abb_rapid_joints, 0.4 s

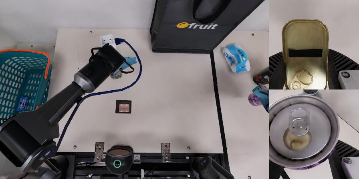R joints -41 66 -40 2 22 0, 263 -502 308, 56 -46 -68, -64 -77 -1, 57. L joints -38 111 -93 16 65 -55, 383 72 257, 33 7 -94, 23 -97 0, 53. Camera 126 -8 860, 26 -1 -96, 1 -100 1
T_ROB_R: MoveAbsJ [-41.3,66.3,-40.4,1.7,21.7,-0.3], vmax, fine, tool0;
T_ROB_R: g_MoveTo 56.6;
T_ROB_L: MoveAbsJ [-38.1,111.2,-93.4,16.4,65.4,-55.0], vmax, fine, tool0;
T_ROB_L: g_MoveTo 53.4;

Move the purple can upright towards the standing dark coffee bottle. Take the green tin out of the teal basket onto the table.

T_ROB_R: MoveAbsJ [-49.2,71.6,-35.9,1.4,12.4,-0.2], vmax, fine, tool0;
T_ROB_R: g_MoveTo 15.6;
T_ROB_L: MoveAbsJ [-44.8,118.2,-98.0,16.6,62.9,-54.7], vmax, fine, tool0;
T_ROB_L: g_MoveTo 12.4;
